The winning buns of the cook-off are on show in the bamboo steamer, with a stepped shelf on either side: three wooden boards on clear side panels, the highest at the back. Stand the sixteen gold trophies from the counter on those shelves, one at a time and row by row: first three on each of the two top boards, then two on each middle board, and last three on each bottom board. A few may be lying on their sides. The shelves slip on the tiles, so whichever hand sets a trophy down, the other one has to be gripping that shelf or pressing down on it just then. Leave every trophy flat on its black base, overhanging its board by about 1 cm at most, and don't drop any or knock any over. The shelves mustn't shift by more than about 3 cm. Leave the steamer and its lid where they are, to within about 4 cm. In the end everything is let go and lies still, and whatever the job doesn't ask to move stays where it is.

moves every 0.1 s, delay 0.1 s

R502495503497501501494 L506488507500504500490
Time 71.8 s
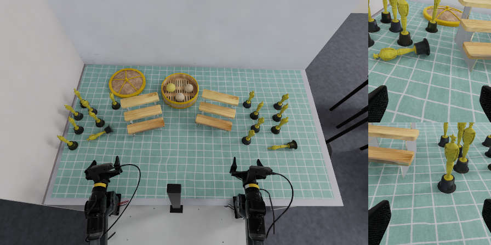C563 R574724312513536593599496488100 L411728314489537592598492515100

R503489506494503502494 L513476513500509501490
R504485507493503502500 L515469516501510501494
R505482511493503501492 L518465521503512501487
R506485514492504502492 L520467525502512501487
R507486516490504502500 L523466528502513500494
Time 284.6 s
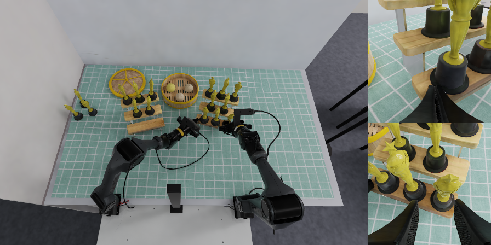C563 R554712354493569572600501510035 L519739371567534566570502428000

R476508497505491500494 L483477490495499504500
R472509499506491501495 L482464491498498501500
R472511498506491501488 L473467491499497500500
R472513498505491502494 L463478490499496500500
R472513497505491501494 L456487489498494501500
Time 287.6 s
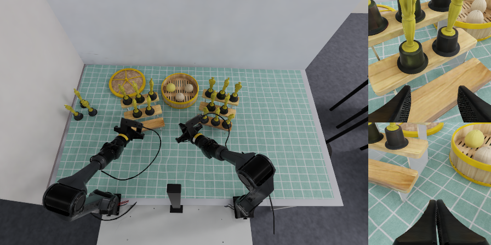C563 R495725356446543572580501560000 L439723358521555581596502474050

R481503500503496502500 L471491503497490500511
R479504500503496502500 L467489505497489500511
R475505501503496502500 L459486507496487500506
R481504500502496501500 L471489505497490499500
R484504502502497501500 L472490508497491499505
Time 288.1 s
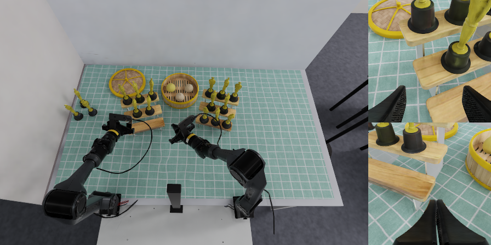C563 R486727357441540570577501564000 L424719361507560580599502490062

R484506505 L469490511497490499505
R481507506501498501500 L462490515496489500500
R486505504 L473496510497492499500
R488505506 L473498512496492499500
R489506508 L470499515496491499500
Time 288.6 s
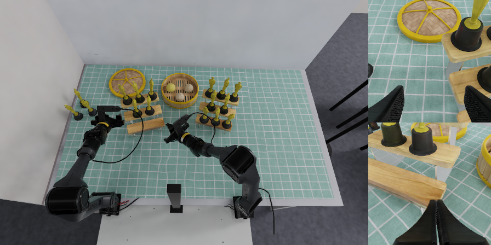C563 R480730360439539569576501565000 L413716367498562578600502501065

R487507510 L464497519495489499500
R491506506 L474498513497492499500
R492506507 L473499511497492499500
R492507508 L468500511496492499500
R490509510 L461499514495490498500
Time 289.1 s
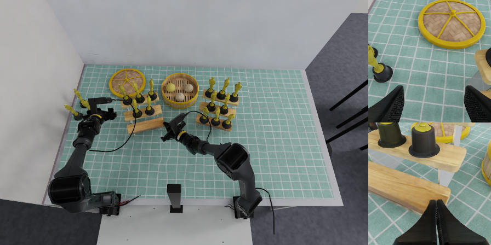C563 R476733364439538569576501566000 L401714374489566575599502513065

R493507507 L472500510497493499500
R497504503 L472501508497493498500
L469502507497492498500
L466501508496492498500
L471501506497493498500
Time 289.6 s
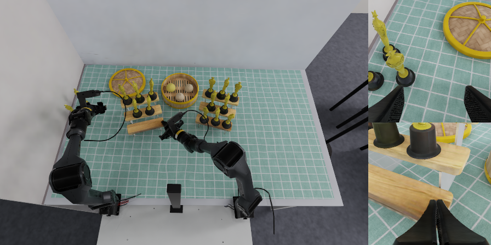C563 R474735366439538569576501566000 L385714379480569569597502526065

L476502504497494499500
L481502502498495499500
L483502502498496499500
L486502501498496499500
L488501501499497499500
